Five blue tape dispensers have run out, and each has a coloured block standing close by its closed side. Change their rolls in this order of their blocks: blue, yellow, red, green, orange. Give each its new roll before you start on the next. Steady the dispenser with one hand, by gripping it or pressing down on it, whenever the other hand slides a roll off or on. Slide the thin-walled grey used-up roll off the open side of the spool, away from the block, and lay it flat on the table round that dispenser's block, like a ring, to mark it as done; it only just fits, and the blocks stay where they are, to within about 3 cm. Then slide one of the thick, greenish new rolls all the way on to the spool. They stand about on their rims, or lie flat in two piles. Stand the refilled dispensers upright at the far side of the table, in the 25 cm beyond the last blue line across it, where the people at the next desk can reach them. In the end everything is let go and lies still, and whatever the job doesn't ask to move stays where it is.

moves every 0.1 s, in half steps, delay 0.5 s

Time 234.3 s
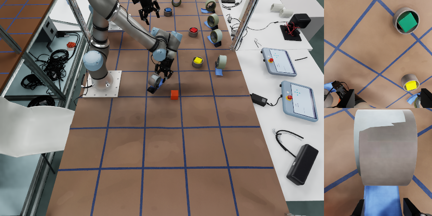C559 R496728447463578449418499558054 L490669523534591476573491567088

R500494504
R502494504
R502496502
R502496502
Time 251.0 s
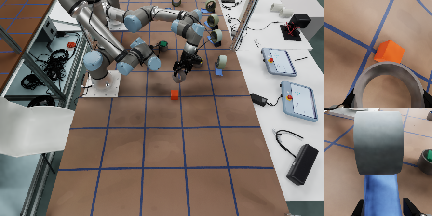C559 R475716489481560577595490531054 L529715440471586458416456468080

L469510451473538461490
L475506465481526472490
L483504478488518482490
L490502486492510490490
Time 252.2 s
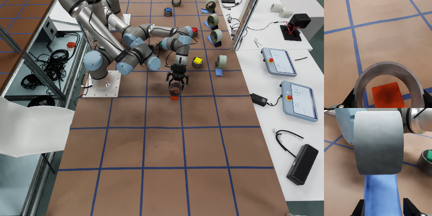C559 R475716489481560577595490531054 L523721419484578439403500526080

hold
L498510500
L496518500504498500490
L496526500
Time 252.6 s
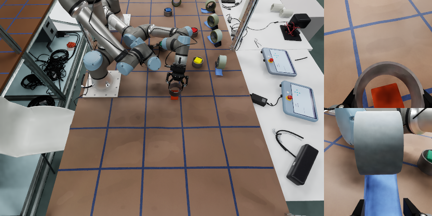C559 R475716489481560577595490531054 L522721419484577439403501526080

L496532500
L498534500
L500536500
L500536500
L502536500
L502536498
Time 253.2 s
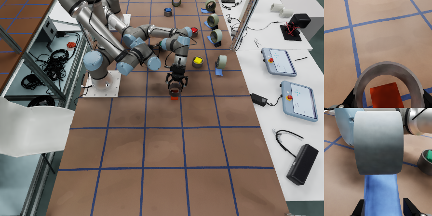C559 R475716489481560577595490531054 L522722419484578439403500526080

L502536498
L502536498
L500538500
L500536500
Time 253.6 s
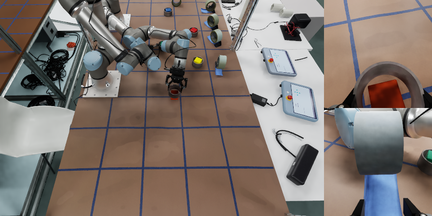C559 R475716489481560577595490531054 L521727419484578440403500525080

L500532500
L502524500
L502520500
L502514500498500500514
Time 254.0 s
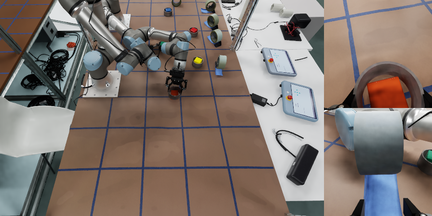C559 R475716489481560577595490531054 L521732419485578440403500525080

L502508500498500500509
L502504500498500500509
L502502500500500500509
L502500500500500498506
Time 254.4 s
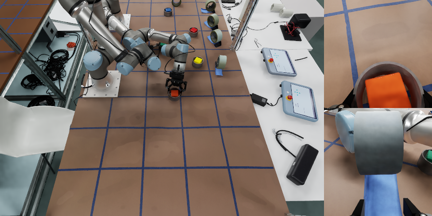C559 R475716489481560577595490531054 L521735419484579440403500525080

hold
L502490500
L502478500
L500468500
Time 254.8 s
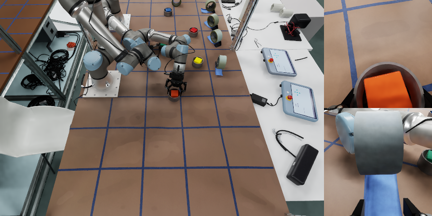C559 R475716489481560577595490531054 L521736419484578440403500525085

L500458500
L500450500
L500448498
L500448498
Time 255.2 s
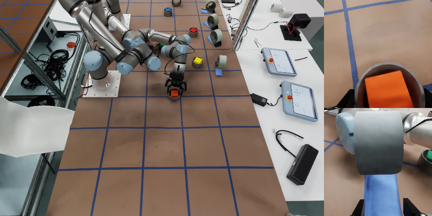C559 R475716489481560577595490531054 L521736419485578440403501525088

L498448498
L498460500
L498470500
L498482500
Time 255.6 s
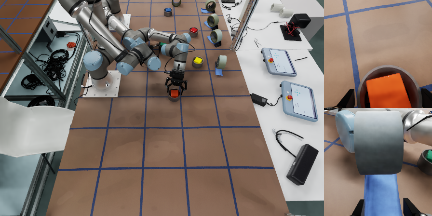C559 R475716489481560577595490531054 L522732419485578440403501525088

L498488500
L498492498
L498492498
L498492498
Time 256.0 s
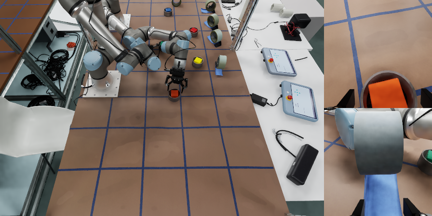C559 R475716489481560577595490531054 L522728419485578440403501525088

L498496498
hold
hold
hold
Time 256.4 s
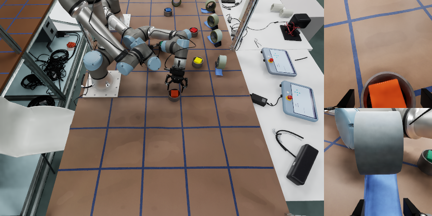C559 R475716489481560577595490531054 L522726419485578440403501525088

hold
L506500508500498502500
L523494525504494502500
L546484557508488504500
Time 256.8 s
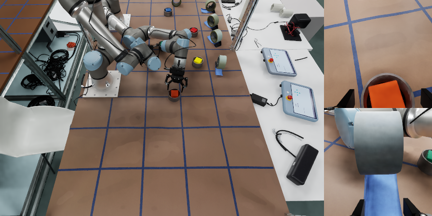C559 R475716489481560577595490531054 L521726419485578440403501525088

L575472594514480508500
L600462637520470509500
L617452679526462513500
L628440721530456515500
L599452681526464511500
L596448712528460513500
L588444740530456515500
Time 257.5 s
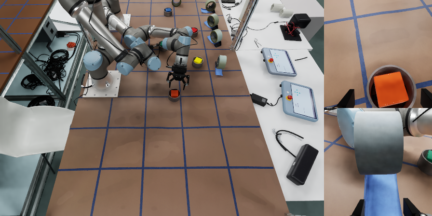C559 R475716489481560577595490531054 L526724424486580442402499521088

L569454696524464513500
L564450734528458515500
L551450763532454517500
L536460715526462515500
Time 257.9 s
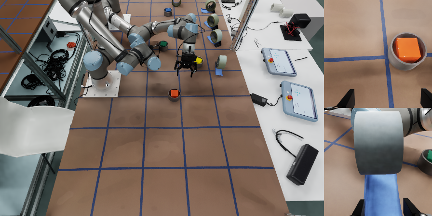C559 R475716489481560577595490531054 L540718447490586449400492505088

L525456747530458517500
L507456766533454519500
L500466714524464515500
L484462737526460517500
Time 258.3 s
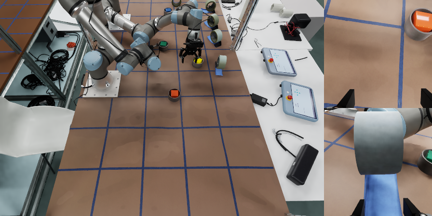C559 R475716489481560577595490531054 L549711472493590458402486487088

L467464745529458519500
L451464759531456519500
L456474705524464515500
L447476697524466515500
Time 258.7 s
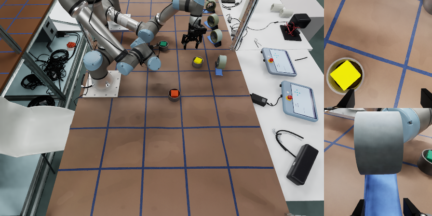C559 R475716489481560577595490531054 L553704506493595470408482466088

L441480680522468515500
L438482668520470515500
L440484648518474514500
L453490611512480512500
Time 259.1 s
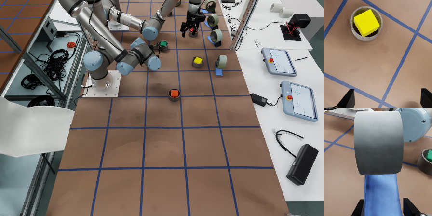C559 R475716489481560577595490531054 L550700530491597478415481451088

L468496573508486508500
L481500543504492504500
L489502522
L494504512
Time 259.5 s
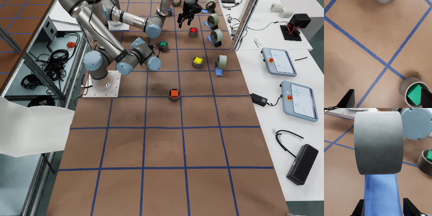C559 R475716489481560577595490531054 L543697552487598486424481438088

L498504506
L498504504
L500504502
hold
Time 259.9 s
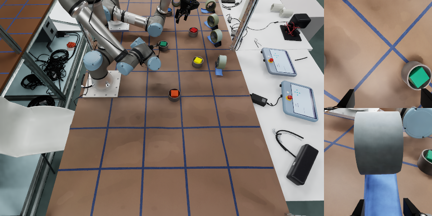C559 R475716489481560577595490531054 L539695563484598489429481432088

hold
hold
L510502512502498502500
L533506549508492506500
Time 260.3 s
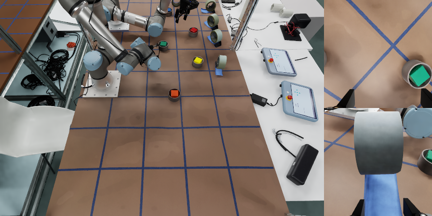C559 R475716489481560577595490531054 L538696564484598489429481432088

L569512606514480512500
L605520677522468517500
L631526753531458525500
L608522715525464521500
L609530769529458527500
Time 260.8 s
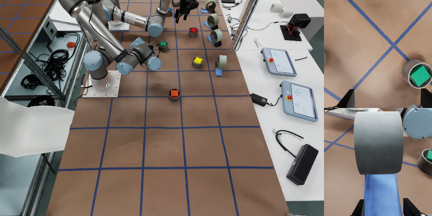C559 R475716489481560577595490531054 L539696564484598490430481432088

L578520704521468521500
L577528766527460527500
L554520707521470521500
L549530777525462529500
